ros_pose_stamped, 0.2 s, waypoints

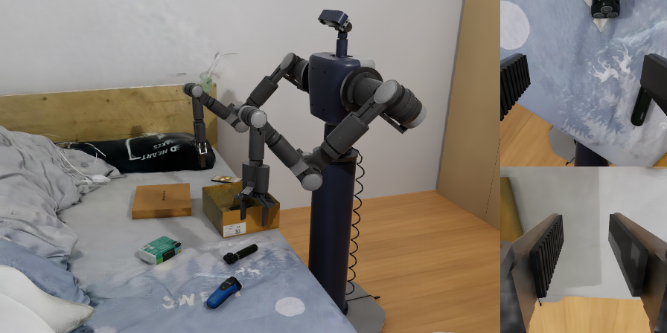R 481 -368 177, -3 5 -100, -2 -100 -5, 33. L 503 381 230, 6 7 -100, 57 -82 -2, 75. Camera 982 1679 926, -32 -88 -34, -94 34 0
right_pose: {position: {x: 0.4809, y: -0.3678, z: 0.1772}, orientation: {x: -1.000, y: 0.011, z: 0.014, w: 0.026}}
right_gripper: {position: 0.0335}
left_pose: {position: {x: 0.5030, y: 0.3814, z: 0.2302}, orientation: {x: -0.954, y: -0.297, z: -0.040, w: 0.024}}
left_gripper: {position: 0.0748}

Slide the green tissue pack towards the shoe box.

right_pose: {position: {x: 0.5053, y: -0.3195, z: 0.1660}, orientation: {x: -0.999, y: 0.002, z: 0.010, w: 0.039}}
right_gripper: {position: 0.0022}
left_pose: {position: {x: 0.5397, y: 0.3338, z: 0.2072}, orientation: {x: -0.966, y: -0.246, z: -0.084, w: 0.016}}
